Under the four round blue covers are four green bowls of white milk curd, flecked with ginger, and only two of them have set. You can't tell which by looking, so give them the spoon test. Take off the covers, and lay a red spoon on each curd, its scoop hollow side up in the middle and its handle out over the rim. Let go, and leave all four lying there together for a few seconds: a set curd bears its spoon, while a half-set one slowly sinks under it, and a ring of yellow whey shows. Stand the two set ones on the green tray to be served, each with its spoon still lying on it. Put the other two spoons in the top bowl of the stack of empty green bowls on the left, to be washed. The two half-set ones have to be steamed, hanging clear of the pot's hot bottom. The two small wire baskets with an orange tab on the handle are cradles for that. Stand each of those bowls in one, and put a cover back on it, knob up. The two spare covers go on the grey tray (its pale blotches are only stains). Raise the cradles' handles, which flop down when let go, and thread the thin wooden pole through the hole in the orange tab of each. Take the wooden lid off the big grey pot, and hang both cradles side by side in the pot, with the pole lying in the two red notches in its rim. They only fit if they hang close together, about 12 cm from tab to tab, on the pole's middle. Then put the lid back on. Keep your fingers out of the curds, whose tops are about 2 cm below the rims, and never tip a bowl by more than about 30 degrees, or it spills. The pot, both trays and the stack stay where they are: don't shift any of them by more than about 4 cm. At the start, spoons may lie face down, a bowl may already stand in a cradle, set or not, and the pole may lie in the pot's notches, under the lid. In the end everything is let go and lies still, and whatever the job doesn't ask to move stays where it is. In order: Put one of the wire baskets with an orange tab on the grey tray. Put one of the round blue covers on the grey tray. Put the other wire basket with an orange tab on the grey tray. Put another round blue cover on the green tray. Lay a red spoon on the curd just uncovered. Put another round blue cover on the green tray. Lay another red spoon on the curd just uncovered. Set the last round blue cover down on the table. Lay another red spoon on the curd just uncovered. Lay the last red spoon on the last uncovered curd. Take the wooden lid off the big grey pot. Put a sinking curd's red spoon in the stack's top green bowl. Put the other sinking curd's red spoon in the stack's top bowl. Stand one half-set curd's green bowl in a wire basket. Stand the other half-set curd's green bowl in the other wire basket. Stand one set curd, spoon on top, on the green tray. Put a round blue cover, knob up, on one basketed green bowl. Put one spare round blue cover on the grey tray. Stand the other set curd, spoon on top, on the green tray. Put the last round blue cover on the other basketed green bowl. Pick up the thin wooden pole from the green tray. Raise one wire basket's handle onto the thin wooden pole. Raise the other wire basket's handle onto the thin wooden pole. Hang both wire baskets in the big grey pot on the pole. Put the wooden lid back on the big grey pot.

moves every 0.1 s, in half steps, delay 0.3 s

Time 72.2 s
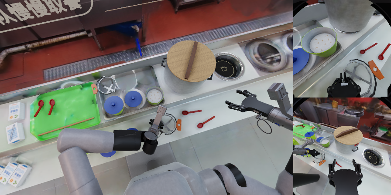C570 R597647302449558564577497564071e632658196 L518717289525581552591499458006e429633251

L475386510504530501495e444442443
L470390497504528501495e449448440
L465400485501524502495e453456441
L463414482501520504495e462466445
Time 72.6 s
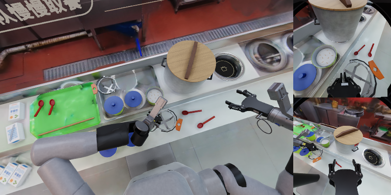C570 R597647302449558564577497564071e632658196 L516698293538580545578498438006e418622243

L471434482501514504495e473474458
L482458489501508502495e484484473
L493482494e495494488
L499494498
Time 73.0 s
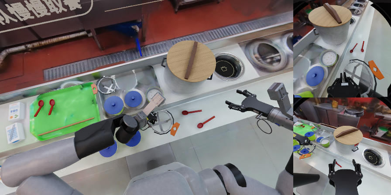C570 R597647302449558564577497564071e632658196 L509680290543582538567499426006e410615232

hold
hold
hold
hold
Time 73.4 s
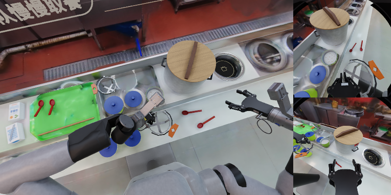C570 R597647302449558564577497564071e632658196 L508677289544582538565500424006e408613230

L499496510500498500495e503502505
L499490537504492499495e507508514
L497482578509486498495e514520526
L493478610511478497495e521532538
L484474636514470495495e528542546
L477476647514464493495e533552550
L464484652510460492495e539560551
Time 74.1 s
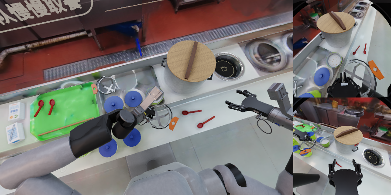C570 R597647302449558564577497564071e632658196 L507673299541580544570503429006e410616233

L452498649504456491495e545568551
L437516637500452492495e548574547
L429540616496452493495e552576540
L425562592489452493495e551576534
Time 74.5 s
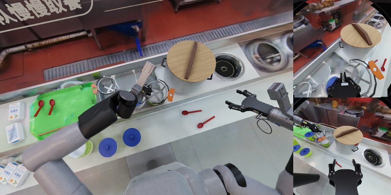C570 R597647302449558564577497564071e632658196 L500668329530573561587506450006e417625242

L425580568483454494495e551572527
L433588543483460496495e547564518
L444586525482468498495e540554512
L460574511484476498495e531540508
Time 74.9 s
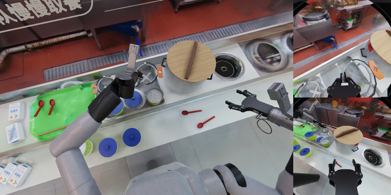C570 R597647302449558564577497564071e632658196 L485676351510575566598502482006e427639250

L477548502490486498495e519524505
L494522500496494499495e508512502
L498508500
hold
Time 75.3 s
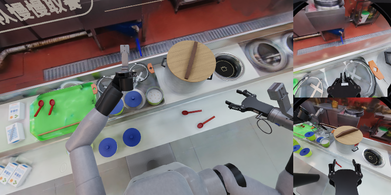C570 R597647302449558564577497564071e632658196 L474690356499581558600500503006e434648252

hold
hold
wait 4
L502512500
L502524500
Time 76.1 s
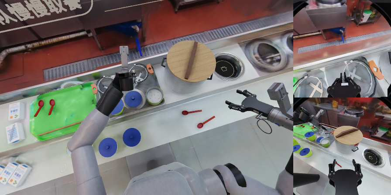C570 R597647302449558564577497564071e632658196 L474692356498582557600500505006e434650252

L502526499
L500524498
L500520500
L498522500e496496499
L498520500e496494499
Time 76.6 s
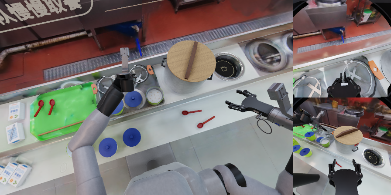C570 R597647302449558564577497564071e632658196 L474695356498582558600500505006e434651252

L496510501500500502517
L496502501500500500517
L498498501500500500514
hold
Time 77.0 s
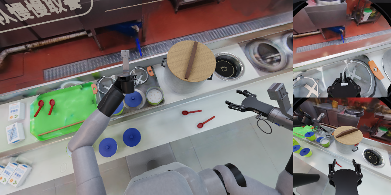C570 R597647302449558564577497564071e632658196 L474699355498582557600500504007e434651252

hold
hold
hold
L499488496
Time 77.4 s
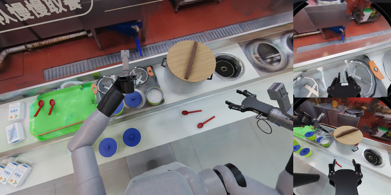C570 R597647302449558564577497564071e632658196 L474699356498582557600500505022e434651252

L501478490
L501470488
L501476490
L501476490
L499474489
L499470487e482474498
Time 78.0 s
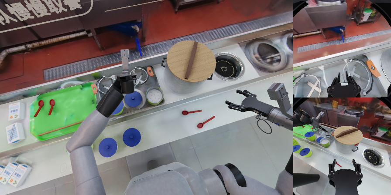C570 R597647302449558564577497564071e632658196 L474696354498582557600500505022e433650251

L498480491e484472498
L494488499
hold
hold
